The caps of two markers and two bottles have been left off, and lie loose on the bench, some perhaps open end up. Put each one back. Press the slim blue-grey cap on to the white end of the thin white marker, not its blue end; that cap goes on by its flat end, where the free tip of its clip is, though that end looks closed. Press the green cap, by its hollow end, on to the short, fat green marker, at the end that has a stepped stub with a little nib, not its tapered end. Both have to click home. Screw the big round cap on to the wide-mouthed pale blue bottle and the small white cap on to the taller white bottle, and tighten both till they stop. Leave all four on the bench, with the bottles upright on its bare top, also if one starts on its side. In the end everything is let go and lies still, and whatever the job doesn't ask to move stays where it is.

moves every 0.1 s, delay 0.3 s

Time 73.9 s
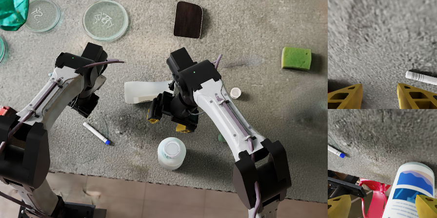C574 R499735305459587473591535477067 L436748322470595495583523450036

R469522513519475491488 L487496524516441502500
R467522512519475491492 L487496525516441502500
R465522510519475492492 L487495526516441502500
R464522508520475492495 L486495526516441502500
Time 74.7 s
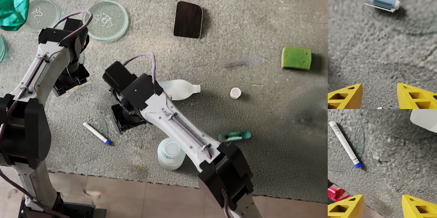C574 R471739307476597494587524544039 L427747337474596490573526563036

R464525501518481493500 L481496528516441500500
R467528501517483493500 L479497528516441500500
R479533506512489493500 L479506524513448499500
R490538511508495494500 L480513521512455499500
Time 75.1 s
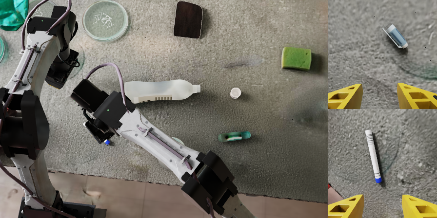C574 R456740304476597507572513568039 L422745345478597492528514595036

R498537514505499495500 L485519513507470499500
R503535513503501494500 L490520506504481499500
R507533509501501493500 L494514500501489499500
R508532508501501493500 L495510496499493499500
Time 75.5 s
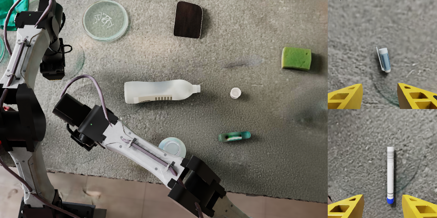C574 R447744302475596513562505578039 L417747351481598494485503599036

R508529507501502494500 L494506497499495499500
R508527507501502494500 L494505498499496499500
R510527506500502493500 L494504498499496499500
R509525506501502493500 L494504498499496499500
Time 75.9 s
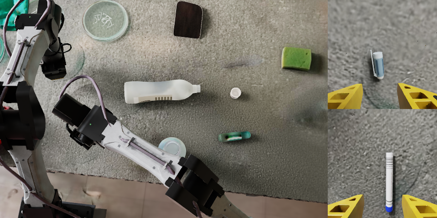C574 R446746304474595515561504579039 L416751353482598497473499596036

R508523505500502494500 L495504498499497500500
R506517504500501496500 L498504499
R503508502 L500503499
hold
